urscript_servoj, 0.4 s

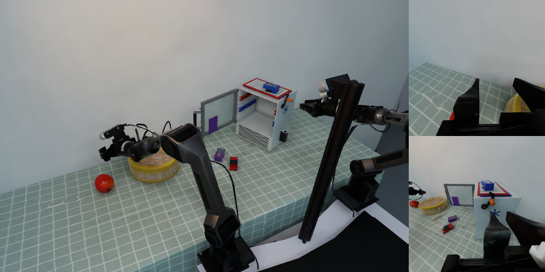R joints -17 54 -23 -73 -37 61, 299 -253 268, 92 35 -19, 35 -94 1, 29. L joints 20 115 -72 -1 -18 0, 533 504 152, 86 34 -39, 37 -93 -1, 77. Camera -441 580 841, 73 -37 -58, -45 -89 0
servoj([-0.3004, 0.9452, -0.4043, -1.2778, -0.6492, 1.0562]) # right
rq_move(180) # right
servoj([0.3411, 2.0156, -1.2504, -0.0177, -0.3120, -0.0073]) # left
rq_move(56) # left

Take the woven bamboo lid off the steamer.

rq_move(178) # right
servoj([0.2322, 2.0274, -1.5048, 0.0244, 0.1515, -0.0494]) # left
rq_move(84) # left
